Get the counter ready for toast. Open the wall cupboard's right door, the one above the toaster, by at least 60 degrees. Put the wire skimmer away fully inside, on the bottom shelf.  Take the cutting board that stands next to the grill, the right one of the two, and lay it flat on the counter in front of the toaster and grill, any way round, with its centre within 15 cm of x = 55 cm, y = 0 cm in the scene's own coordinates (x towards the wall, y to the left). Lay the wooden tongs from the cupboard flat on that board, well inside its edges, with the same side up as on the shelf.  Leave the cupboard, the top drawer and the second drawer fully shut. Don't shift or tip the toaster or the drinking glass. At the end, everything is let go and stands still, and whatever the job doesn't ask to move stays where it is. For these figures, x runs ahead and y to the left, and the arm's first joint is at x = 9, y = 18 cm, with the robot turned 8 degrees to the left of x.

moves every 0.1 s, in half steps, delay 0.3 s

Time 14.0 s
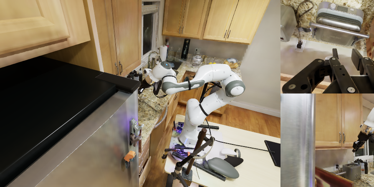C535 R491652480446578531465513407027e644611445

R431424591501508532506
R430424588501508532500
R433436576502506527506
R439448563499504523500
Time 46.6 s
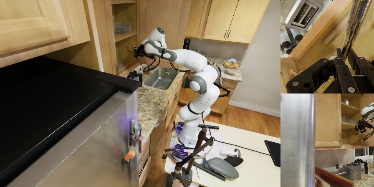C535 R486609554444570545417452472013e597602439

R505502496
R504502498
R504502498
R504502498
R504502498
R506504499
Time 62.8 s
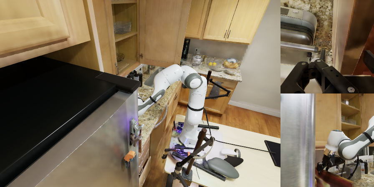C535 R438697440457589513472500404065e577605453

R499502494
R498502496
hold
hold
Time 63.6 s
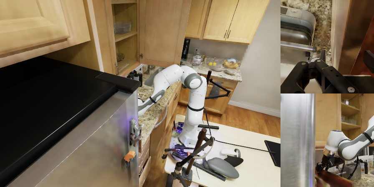C535 R437697439457589513473500404065e576605453

R502500501500500500460
R502500501498500499460
R502500501498500499460
R502500501498500499465
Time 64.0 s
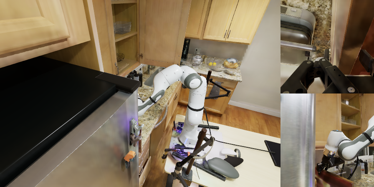C535 R437697439456589512474501403044e576605453

R503500499497500501474
R503500499497500501477
R503500499497500501477
R503500499497500501476
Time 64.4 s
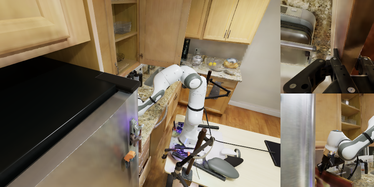C535 R437697439456589512474501403024e576605453

hold
hold
hold
hold
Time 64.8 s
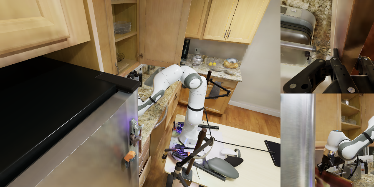C535 R437697439457589512474500403024e576605453

R505492496
R508484495
R516464493
R523444491
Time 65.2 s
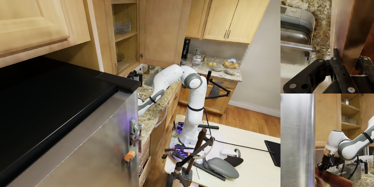C535 R437697439456589511474499403024e576605453

R529428488
R533412485
R531406489508502503490
R522400495508502505490
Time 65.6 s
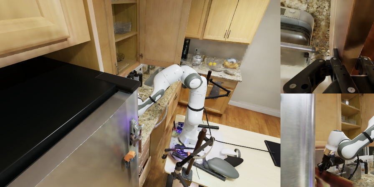C535 R438697439457590509474498403024e577605453

R512400500509502508490
R501400506508502510490
R496400507507502511490
R493400507507500511490
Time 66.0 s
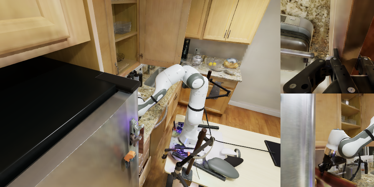C535 R442697436461592509474498403024e579604451

R491400506509500513490
R491400506509500513490
R490404508509502513490
R490416505507500511490
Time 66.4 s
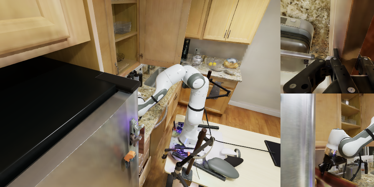C535 R443697436461592509474498403024e581604451

R489440502504500509490
R491472499
R494502498
R494522498
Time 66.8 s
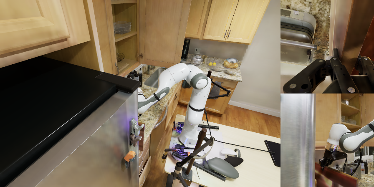C535 R443684437457589512474500404024e585603449

R494526498
R493522500
R493512500
R493500500
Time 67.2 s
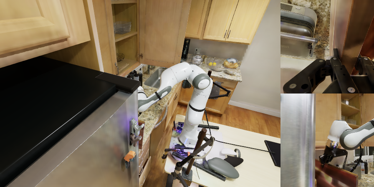C535 R443683437456589512474500404024e587602449

R491490499
R493486500
R493488500
R497492501
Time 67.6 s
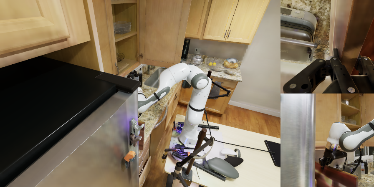C535 R443686437458590512474500404024e585603450

R501496503
R502500504
R503502502
R503502502
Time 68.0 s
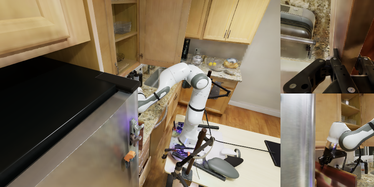C535 R442684436456589511474499403024e585603450

R503502502
R503502502
R504502500
R504502500
R504502500
R504502500
R511498498
R517496492500504500490
R535486482500506500490
R553478472500510500490
R574470462500516500490
R591464453498520499490
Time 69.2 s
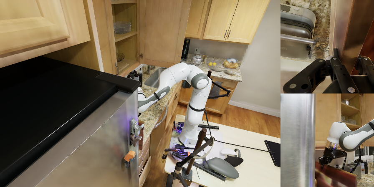C535 R442685436456589512474500403024e586602449

R589466457498518499490
R592466456498518499490
R592468459498520499490
R585472466498520499490
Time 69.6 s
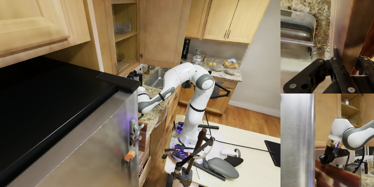C535 R449681431456589514470500405024e592602447

R586470465498520499490
R587468463498520499490
R581470466498518499490
R583468465498520499490
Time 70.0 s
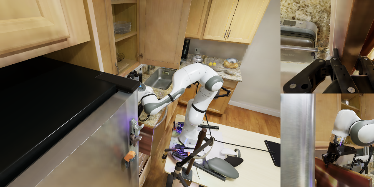C535 R462676424458589518462501407024e605601442

R585466463498520499490
R579468469498518499490
R581470495498526499490
R583472522498532499490
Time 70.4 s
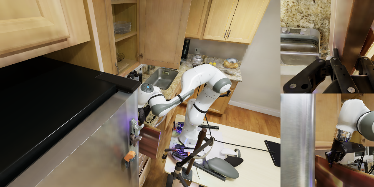C535 R472672419459589520456500410024e613602440

R571480538498532499490
R554490565500532500490
R534500585500534500490
R521504598498536499490
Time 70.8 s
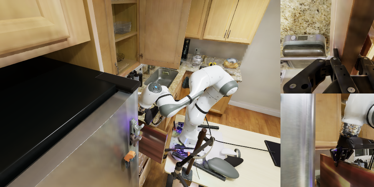C535 R484668416461589524447500415024e623604438

R512508609499538497490
R508508614499540497490
R508506611501538498490
R509504610501538498490
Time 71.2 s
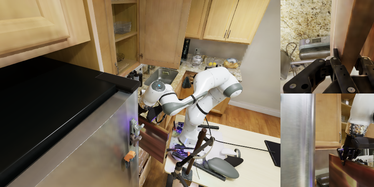C535 R490669427466589530433499425024e629606437

R511504611503538499490
R512502609503538499490
R512502612504538498490
R512502612504540498490
